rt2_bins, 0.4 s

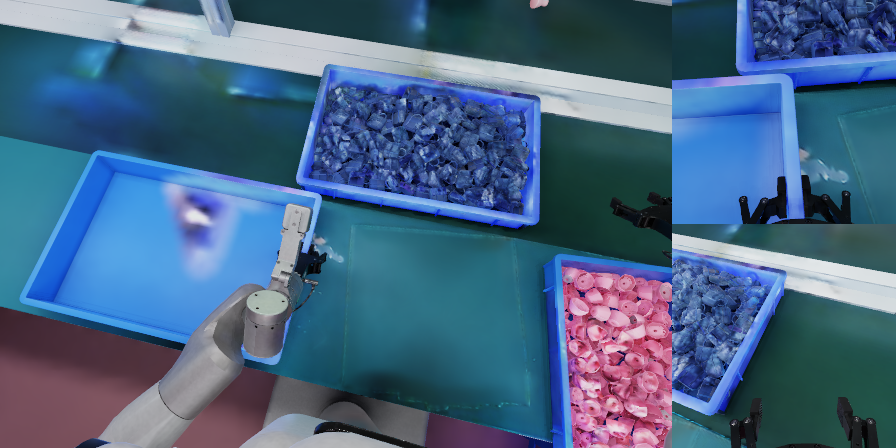R 557 -444 169, 74 30 -60, 36 -93 -2, 70. L 364 163 76, 70 -2 -72, -2 -100 1, 14. Camera 139 53 860, 35 7 -93, 20 -98 0

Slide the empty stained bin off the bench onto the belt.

0 128 128 128 128 128 128 0 130 188 129 128 127 126 255
